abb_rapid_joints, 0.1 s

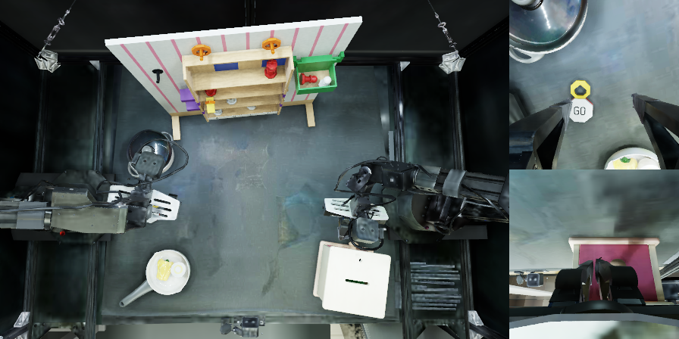R joints -23 -4 58 56 64 -142, -70 -243 67, -75 13 -65, -16 -99 -1, 0. L joints -3 -17 42 13 65 -85, 25 227 108, 21 -2 -98, -24 -97 -3, 58. Camera 15 -2 855, 11 -1 -99, 0 -100 1
T_ROB_R: MoveAbsJ [-23.2,-3.7,57.9,55.6,64.4,-142.2], vmax, fine, tool0;
T_ROB_R: g_MoveTo 0.0;
T_ROB_L: MoveAbsJ [-3.2,-16.8,41.7,13.1,64.9,-85.5], vmax, fine, tool0;
T_ROB_L: g_MoveTo 58.2;

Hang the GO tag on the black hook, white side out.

T_ROB_L: MoveAbsJ [-4.2,-18.3,47.4,7.8,61.2,-82.1], vmax, fine, tool0;
T_ROB_L: g_MoveTo 58.6;
